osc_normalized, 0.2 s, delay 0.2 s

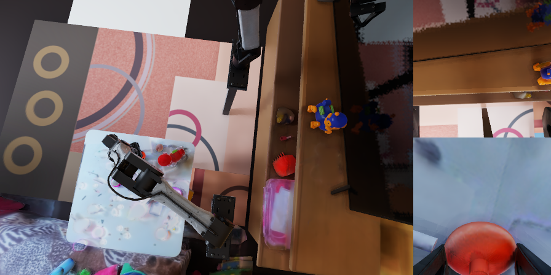R -420 -93 14, 1 -1 -100, -49 87 -2, 54. L 274 347 592, 46 -3 -89, -1 -100 3, 98. Camera -74 -136 1091, -2 16 -99, 99 13 0

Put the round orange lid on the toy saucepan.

[-0.013, -0.002, 0.162, 0.005, 0.016, -0.003, 0.00, 0.000, 0.000, 0.000, 0.000, 0.000, 0.000, -1.00]
